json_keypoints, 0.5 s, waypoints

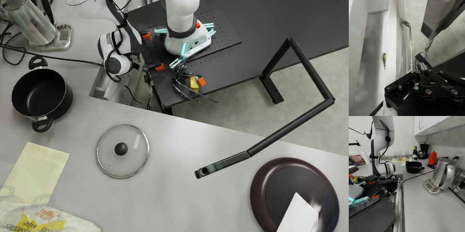R -83 -248 -78, -50 24 -83, 61 78 -14, 0. Camera 639 -290 1005, -30 13 -95, 38 92 0
{"arm": {"points": [-23.3, -277.3, 21.8, -89.5, -256.1, -76.5, -77.2, -240.5, -79.3]}}

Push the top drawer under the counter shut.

{"arm": {"points": [-34.9, -281.2, 22.4, -103.6, -258.5, -73.9, -91.8, -242.5, -76.4]}}
